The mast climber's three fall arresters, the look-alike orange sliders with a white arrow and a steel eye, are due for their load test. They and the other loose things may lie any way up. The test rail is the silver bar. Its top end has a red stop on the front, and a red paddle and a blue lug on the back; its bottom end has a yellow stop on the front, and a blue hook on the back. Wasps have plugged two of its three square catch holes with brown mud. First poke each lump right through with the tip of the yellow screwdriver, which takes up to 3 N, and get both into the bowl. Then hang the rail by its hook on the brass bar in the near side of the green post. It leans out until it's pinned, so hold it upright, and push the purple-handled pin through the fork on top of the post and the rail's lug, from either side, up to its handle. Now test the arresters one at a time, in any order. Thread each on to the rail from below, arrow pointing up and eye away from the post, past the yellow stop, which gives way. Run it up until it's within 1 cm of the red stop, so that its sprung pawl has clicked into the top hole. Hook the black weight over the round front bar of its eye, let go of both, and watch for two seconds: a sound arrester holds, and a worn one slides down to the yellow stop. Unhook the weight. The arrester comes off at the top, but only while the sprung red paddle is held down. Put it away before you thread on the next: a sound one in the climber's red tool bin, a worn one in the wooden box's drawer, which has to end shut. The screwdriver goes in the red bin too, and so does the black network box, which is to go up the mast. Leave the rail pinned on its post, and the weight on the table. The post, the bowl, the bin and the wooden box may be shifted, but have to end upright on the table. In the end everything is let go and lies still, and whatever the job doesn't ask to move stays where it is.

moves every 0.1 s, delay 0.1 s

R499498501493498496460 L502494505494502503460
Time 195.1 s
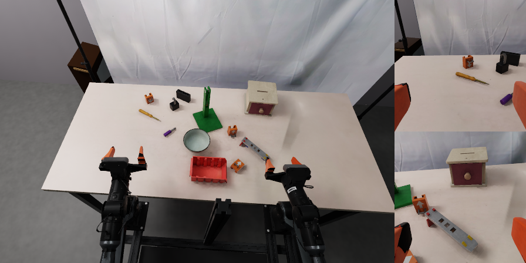C557 R584692343495529596600507503100 L437684350498513599600501502100

R497496502487496492460 L504488510487503505460
R496494505482494489469 L507483516484505507473
R497494507481494487488 L509482521483507508492
R497496509481493486500 L511485526483508508500
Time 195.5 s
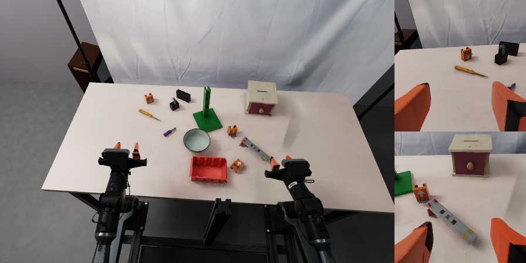C557 R583691344494543590600501507056 L438681353500526597600506499059

R497498510481493486500 L512488530483509508500
R497499512480492486500 L512491534483511507500
R497500513480491487500 L513493537484512506500
R496502514481491487500 L514496540486513503500
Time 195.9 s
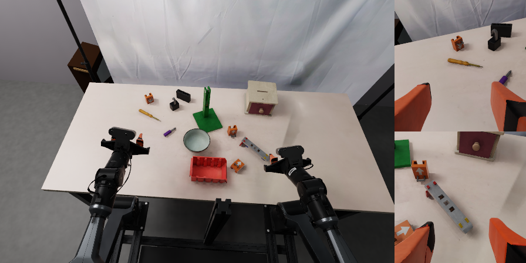C557 R582690348494563578598489516054 L442677362505545589598516486058

R495503515481491489500 L514499542487513502500
R497503511486495493500 L510500531491510501500
R497504511487493492500 L510503531492509500500
R496506512486493492500 L511506535491510500500
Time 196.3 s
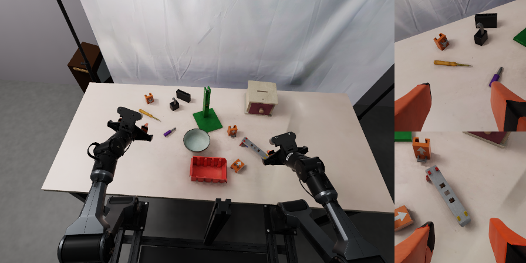C557 R580690352495577564595484527054 L446676374515557581594517471058

R497506511487493492500 L510505532493509500500
R496507511487493492500 L510508533493510500500
R497509512486492492500 L510511536493510499500
R497508512487493492500 L510510534494510499500
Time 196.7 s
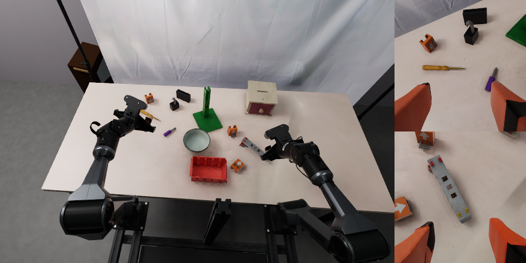C557 R579692356497586551592482536054 L449679385523565573590514459058

R497509512487492492500 L510513535495510498500
R497512513486493492500 L510515536495510498500
R497511512487492493500 L510516535496510498500
R497513512487492493500 L510519535496510497500
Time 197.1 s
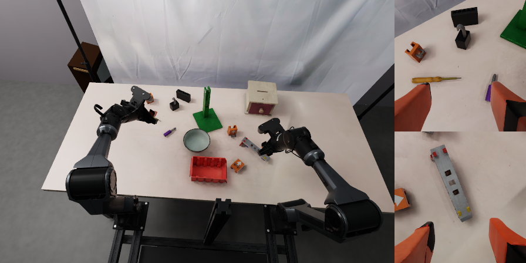C557 R578696361500593537587482546054 L452684396531569565585511448058

R497514512487492493500 L510521535497511497500
R496515511486492493500 L510522536497511496500
R497516511486492493500 L510524535498510496500
R497517510486492493500 L510525534498510495500
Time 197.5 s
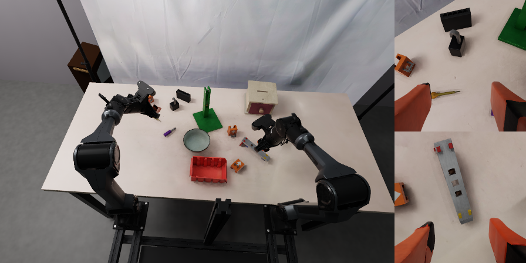C557 R576700365503597523582485555054 L455691408540571558578507438058

R497518510486492493500 L510527533499510495500
R498512506490494495500 L507518522499507496500
R499513505490494495500 L508519520500507496500
R499516506489493495500 L508522523500507496500
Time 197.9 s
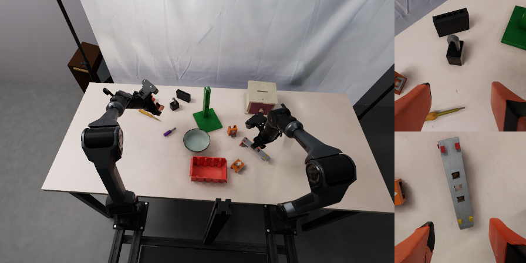C557 R574705369506599511577488563054 L458700418547570553572504431058

R498520507487492494500 L509528528501509495500
R499514505490494495500 L507521519500506496500
R499513503491494496500 L506520516500505496500
R499513503491494496500 L506518515501505495500
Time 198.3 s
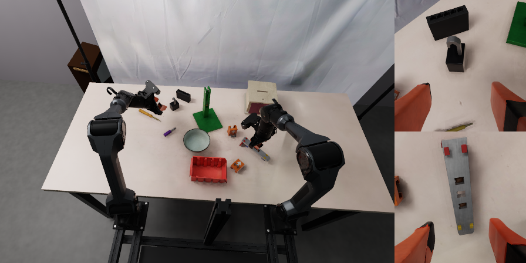C557 R573711371510600501572492569054 L459709425553569549567502426058

R500514503490494496500 L506518516502505495500
R500513502491495496500 L506517513501505496500
R501510501493496496500 L506513511501504496500
R501507500495497497500 L505508508501503497500
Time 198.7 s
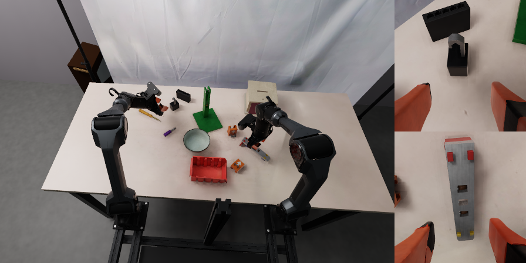C557 R572715373512599493569497573054 L461715429557567547563501423058

R501506500495497497500 L504507506501502497500
R501505500495497498500 L504506505500502497500
R502505499495498498500 L504506505500502496500
R502505499495498498500 L504506505500502496500
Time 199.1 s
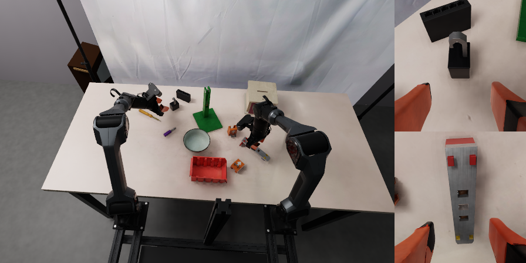C557 R572717374514598489567498574054 L461718431559566547561501421058

R501506499496498498500 L503506505501502497500
R501505499496498498500 L503505504501501497500
R501503499497498498500 L503502503
R502501499497498498500 L503500502
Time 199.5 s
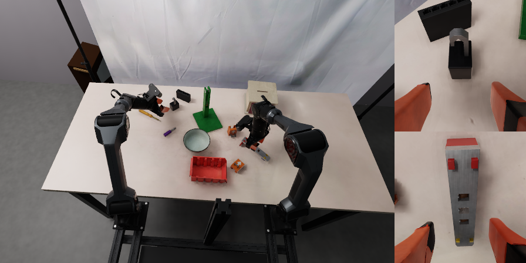C557 R572719374515598487566500575054 L461721432560565546560501420058

R502500498498499498500 L503499502
R502500498 L503499501
R503501498 L503499501
R502501498 L502499501
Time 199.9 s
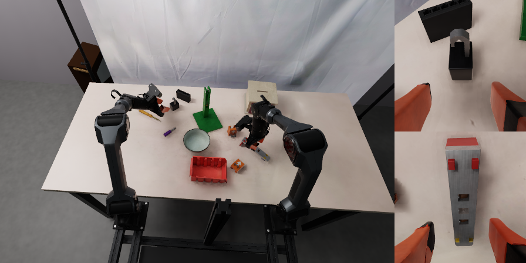C557 R572719374516598486565500576054 L462721432560565546560501420058

hold
hold
hold
hold
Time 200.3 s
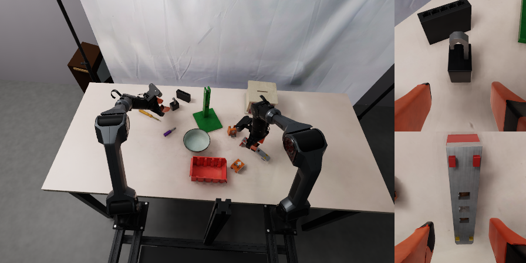C557 R572719373517597485565501576054 L462721433561564546560500420058

hold
R502508500
R503515500
R503518500
R503518500
R503516501
R503513501
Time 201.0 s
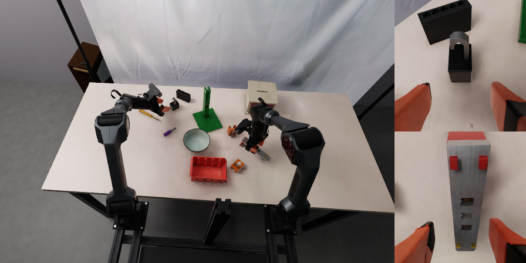C557 R573724372517597484565501576054 L462721433561564546560500420058

R503511501
R503510500
R504511500
R504509500
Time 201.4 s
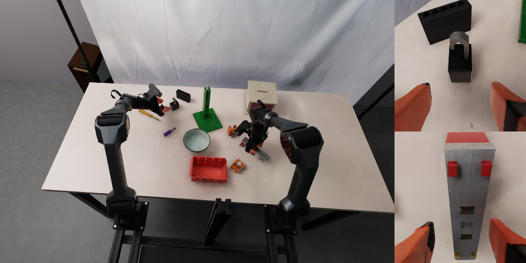C557 R573726372517597484564501577054 L462721433561564546560500420058

R503508501
R503506501
R502505501
R502504500
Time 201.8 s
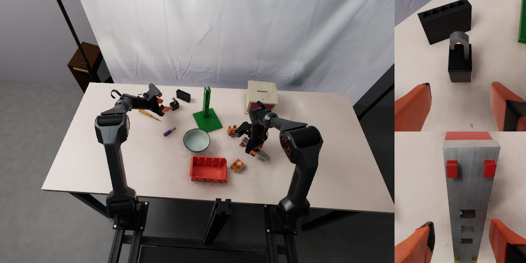C557 R573728372517597484564501577054 L462721433561564546560500420058

R502503501
R502503501
R502503501501501501460
R502502501501501501460
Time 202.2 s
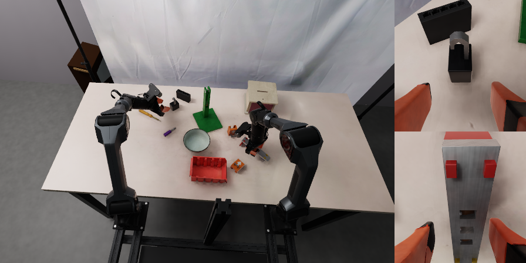C557 R574728372517597484564501577046 L462721433561564546560500420058

R501501500501501501461
R500501499501500501472
R500501500501500501472
R500501500500500500472
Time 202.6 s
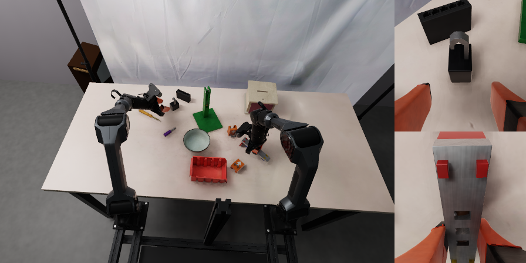C557 R574729372517597485565501576028 L462721433561564546560500420058

hold
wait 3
R500491500 L509508508
R500483499 L517514515500501500500
R500482499 L515513514
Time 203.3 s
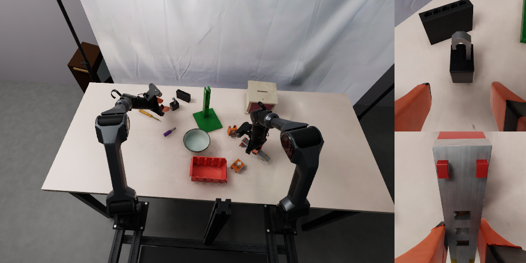C557 R574729372517597485565501576028 L463722434562564546560500420058

R499476500 L517513513
R498472501 L515512513
R498472501 L514511513
R498477501 L509507509
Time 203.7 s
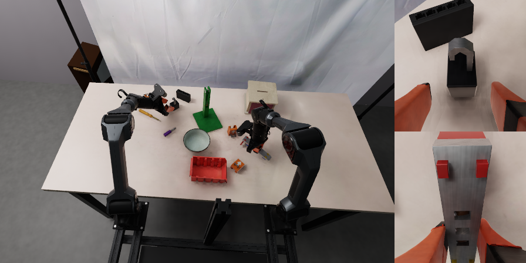C557 R575725372517597485565500576028 L468727438562564545559500419058

R498481500 L508506508
R498482500 L507505508
R498482500 L508505508
R498483501 L508505506
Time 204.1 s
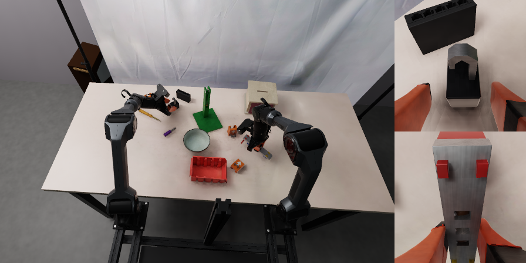C557 R575722372517597485565500576028 L470729440562564545559500419058

R498485500 L507504506
R498487500 L507504506
R498488500 L506504505
R498488500 L505503504
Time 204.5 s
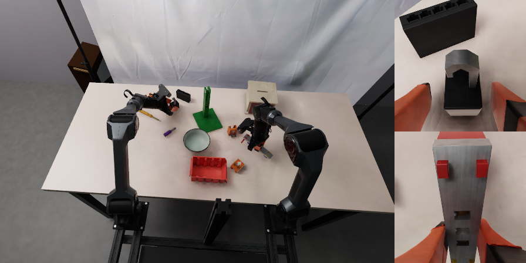C557 R575721372517597485565500576028 L472731441562564545559499419058

R498488500 L504503504
R498490501 L503501504
R498494500 L503500503
R499498500 L502500502
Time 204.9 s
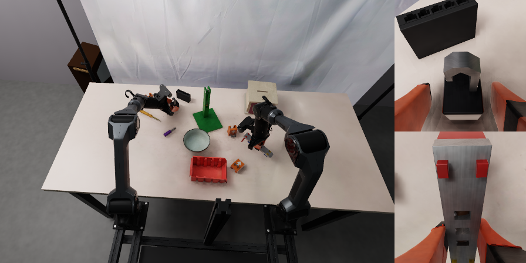C557 R574718372517597485565500576028 L473731442562564545559499419058

L502500502
L502500502500499500460
L502500502500499500460
L502500501500500500460
